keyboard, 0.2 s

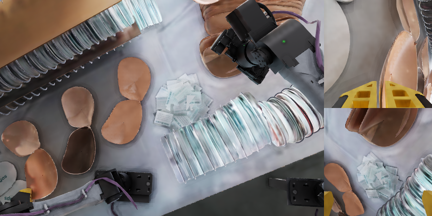R 70 700 280, -26 93 26, 76 37 -54, 92. L -610 873 -74, -3 59 81, 30 -77 57, 4. Camera 932, -17 96 22, 98 17 0

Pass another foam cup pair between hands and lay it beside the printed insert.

L> f4 w1 x4
